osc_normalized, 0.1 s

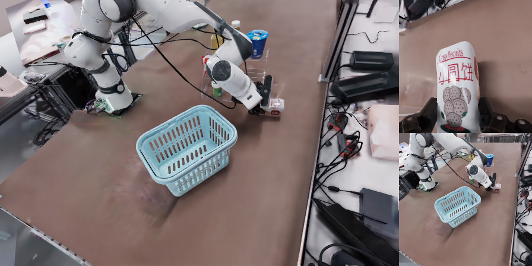R 743 155 62, 31 54 -79, 12 -84 -53, 49. Camera 878 -606 743, -37 56 -74, 90 42 -13

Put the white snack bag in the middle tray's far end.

[-0.002, 0.001, 0.002, 0.000, 0.000, 0.000, 0.72]
